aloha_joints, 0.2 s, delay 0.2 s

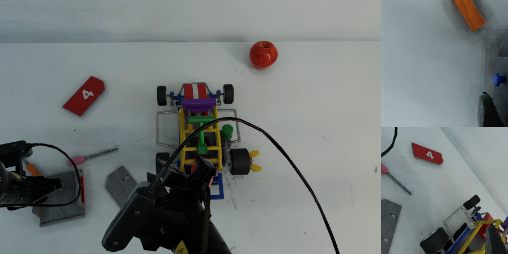R joints 70 92 -69 -77 43 49, 284 67 259, 84 38 -40, 55 -56 62, 23. L joints 9 94 -51 2 34 -9, 329 345 47, 25 6 -97, 23 -97 0, 23. Camera 97 23 684, 53 0 -85, -1 -100 0
[0.149, 1.649, -0.886, 0.030, 0.596, -0.150, 0.23, 1.224, 1.604, -1.199, -1.340, 0.748, 0.862, 0.23]

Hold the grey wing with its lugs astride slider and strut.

[0.149, 1.649, -0.882, 0.030, 0.593, -0.148, 0.00, 1.224, 1.604, -1.199, -1.340, 0.748, 0.862, 0.21]
